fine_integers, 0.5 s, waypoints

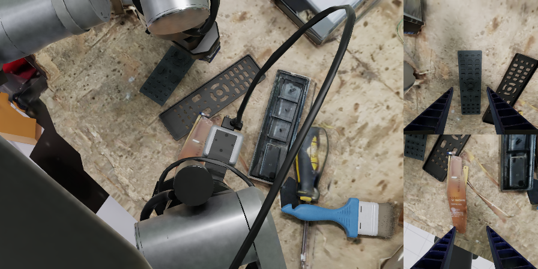R 210 -44 57, 18 17 -97, 35 -93 -10, 52. L 379 125 42, 12 0 -99, 7 -100 0, 58. Camera 168 -79 867, 14 11 -98, 62 -78 0
21030,-4387,5690,-29409,-5240,-3158,5244,37881,12505,4156,-31344,-1060,-1812,5810

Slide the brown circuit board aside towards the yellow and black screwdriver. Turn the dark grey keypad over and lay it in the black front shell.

20713,-2097,4963,-30406,-4806,-2202,5236,37933,12566,4233,-31332,-1016,-1806,5772
